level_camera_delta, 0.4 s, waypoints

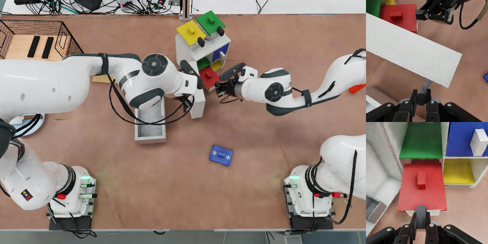R 174 940 530, -40 76 51, 80 2 60, 17. L 4 838 410, 24 96 17, 57 0 -82, 18. Camera 1044, 0 94 34, 100 0 0

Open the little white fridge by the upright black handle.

R475504524501506500483 L500500500500500500482
